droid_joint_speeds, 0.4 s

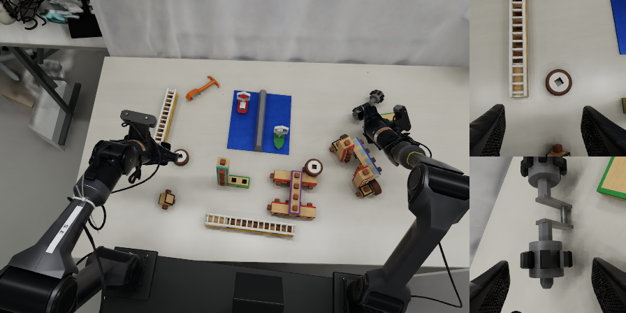R joints -10 127 -67 -51 -22 99, 529 -335 54, 78 15 -61, -45 -54 -71, 67. L joints -7 70 -43 0 39 -1, 289 266 190, 50 -5 -87, -11 -99 0, 62. Camera -38 35 950, 39 3 -92, 11 -99 2

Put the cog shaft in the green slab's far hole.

[0.02, 0.11, -0.14, -0.02, 0.03, 0.04, 0.32, 0.00, 0.00, 0.00, 0.00, 0.00, 0.00, 0.37]
